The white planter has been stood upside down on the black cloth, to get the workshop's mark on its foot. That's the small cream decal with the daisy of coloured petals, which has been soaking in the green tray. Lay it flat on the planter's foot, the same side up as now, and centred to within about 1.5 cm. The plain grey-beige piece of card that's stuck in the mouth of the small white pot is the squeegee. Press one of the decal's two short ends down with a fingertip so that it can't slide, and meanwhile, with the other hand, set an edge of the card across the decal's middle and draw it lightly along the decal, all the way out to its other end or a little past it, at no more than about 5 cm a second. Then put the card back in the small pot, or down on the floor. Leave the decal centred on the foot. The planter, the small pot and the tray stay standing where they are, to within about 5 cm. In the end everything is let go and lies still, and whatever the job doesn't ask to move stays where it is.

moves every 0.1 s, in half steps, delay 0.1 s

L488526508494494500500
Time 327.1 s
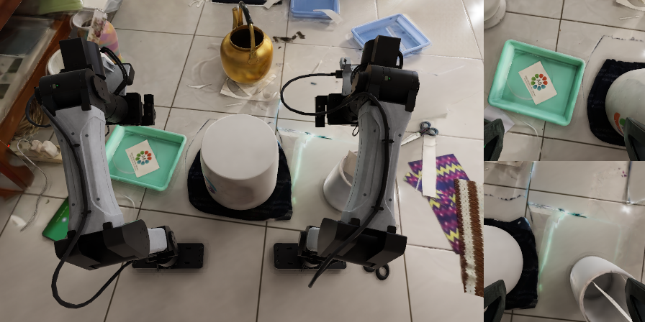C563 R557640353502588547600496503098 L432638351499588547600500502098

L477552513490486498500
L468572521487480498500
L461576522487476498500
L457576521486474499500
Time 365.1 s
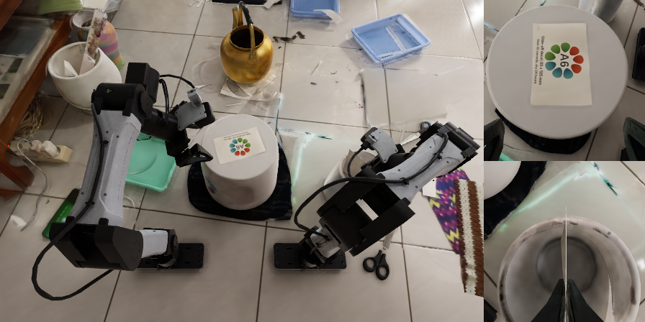C563 R579671335465585540574499568003 L473648339563576514528494404098

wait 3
R497502500499498499540
R497500500499498499540
R497500500500498500526
hold
hold
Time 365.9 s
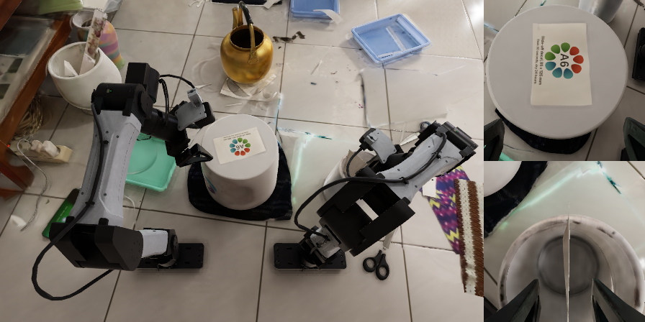C563 R578672335465586538573500569043 L473648339563576514528494404098

R500496503
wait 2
R507482496504500499500
R512468489506500497500
R520448487512500492500
R530434486516500485500
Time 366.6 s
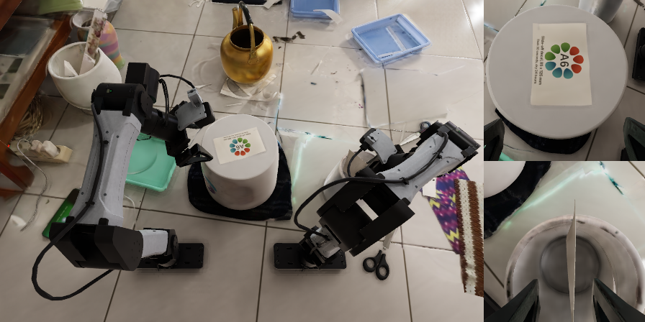C563 R578670334464585538572500569044 L473648339563576514528494404098

R530428486524500479540
R526424487528498474540
R520422490534498469532
R516422494537498466515
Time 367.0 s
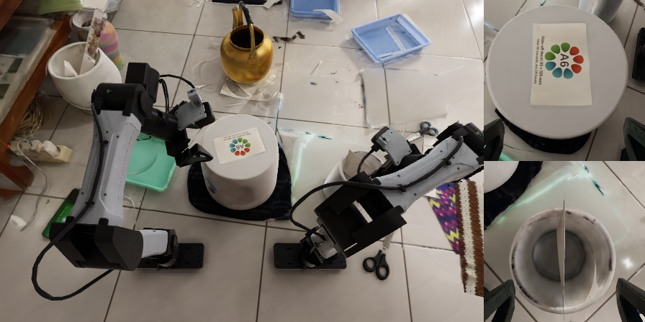C563 R583661331471584546572488568087 L473648339563576514528494404098

R510432496534498469507
R510438499531498472500
R507454502524498481500
R508468503515498487500
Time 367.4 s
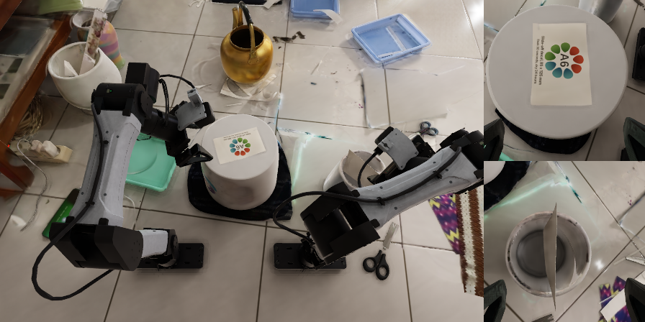C563 R583652329481580557569469565097 L473648339563576514528494404098

R507476505510498491500
R507478502509500492500
R507480502507502493500
R507480502506502492500
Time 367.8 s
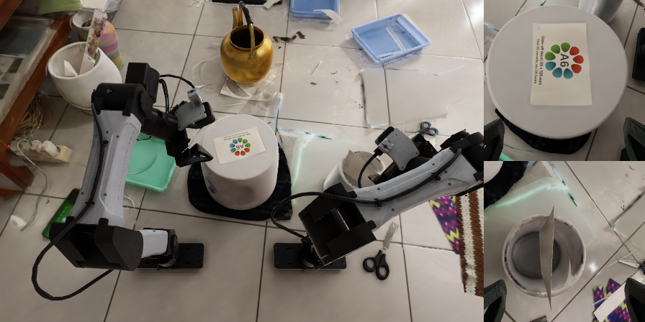C563 R584651329482578560567466565097 L473648339563576514528494404098

R504484502505502493500
R503488500
R501494499
hold
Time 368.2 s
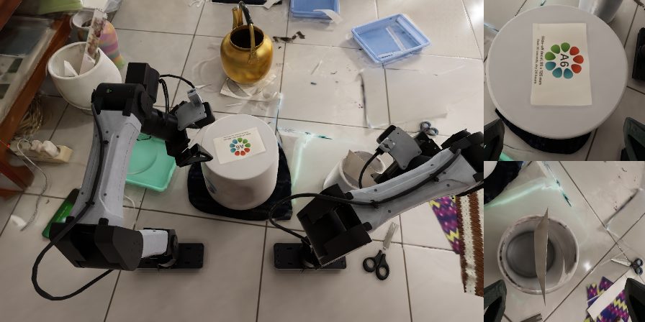C563 R584649330485577561567462564097 L473648339563576514528494404098

hold
hold
hold
hold
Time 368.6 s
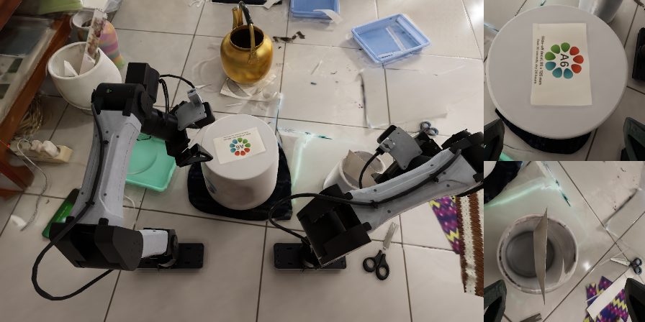C563 R584649330485577562567462564097 L473648339563576514528494404098

hold
hold
hold
hold
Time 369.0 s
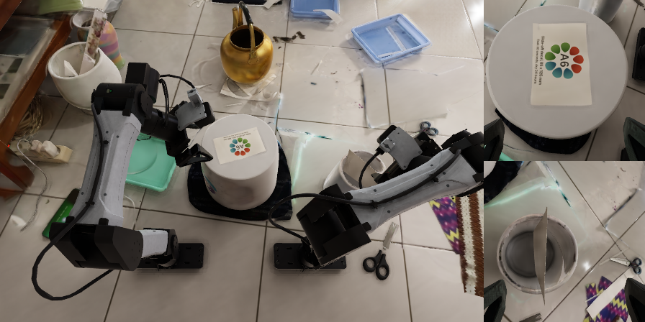C563 R584649330485577562567462564097 L473648339563576514528494404098

hold
hold
hold
hold
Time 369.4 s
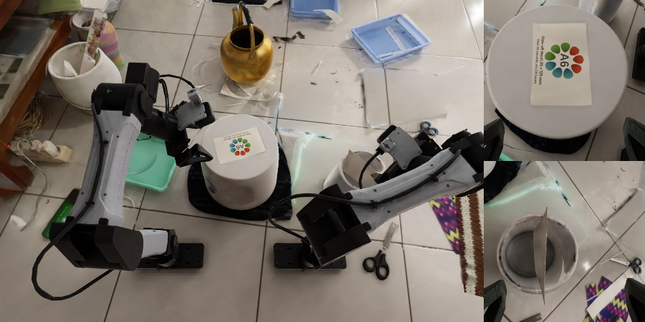C563 R584649330485577562567462564097 L473648339563576514528494404098

done
